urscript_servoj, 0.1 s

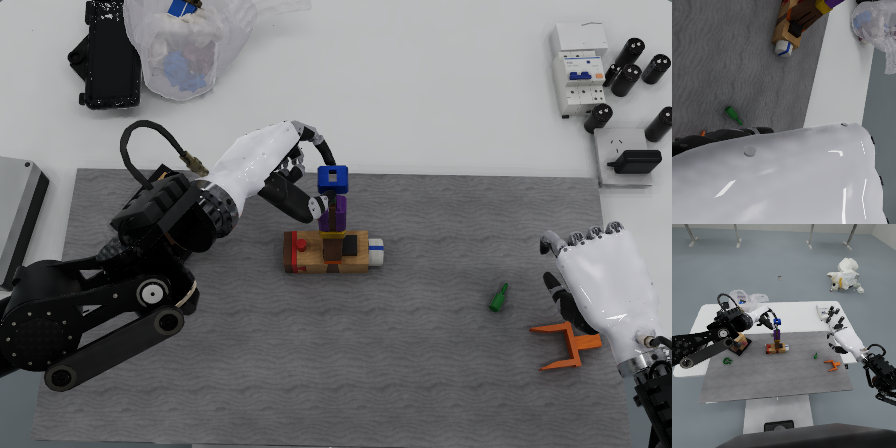R joints 38 -70 9 118 -120 -27 -36, 398 -234 222, 40 54 -75, 77 25 59, 23, tips -56 115 184, -63 164 203, -63 120 151, -83 124 141, -103 129 132. L joints -67 28 -23 -97 54 10 44, 464 16 300, 2 -87 -50, 100 4 -1, 27, tips 36 114 188, 39 178 198, 43 127 147, 64 131 139, 85 135 132. Camera 150 3 977, 36 1 -93, 2 -100 0
servoj([0.6635, -1.2250, 0.1614, 2.0603, -2.0959, -0.4682, -0.6247]) # right
rq_move(191) # right
set_thumb([-0.056, 0.115, 0.184]) # right
set_index([-0.063, 0.164, 0.203]) # right
set_middle([-0.063, 0.120, 0.151]) # right
set_ring([-0.083, 0.124, 0.141]) # right
set_little([-0.103, 0.129, 0.132]) # right
servoj([-1.1635, 0.4867, -0.4018, -1.6891, 0.9390, 0.1702, 0.7687]) # left
rq_move(179) # left
set_thumb([0.036, 0.114, 0.188]) # left
set_index([0.039, 0.178, 0.198]) # left
set_middle([0.043, 0.127, 0.147]) # left
set_ring([0.064, 0.131, 0.139]) # left
set_little([0.085, 0.135, 0.132]) # left

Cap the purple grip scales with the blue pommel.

servoj([0.6151, -1.1974, 0.2026, 2.0416, -2.0870, -0.4454, -0.6441]) # right
rq_move(178) # right
set_index([-0.063, 0.163, 0.203]) # right
servoj([-1.1914, 0.4947, -0.3230, -1.6772, 0.9041, 0.2153, 0.7205]) # left
rq_move(255) # left
set_thumb([0.036, 0.113, 0.188]) # left
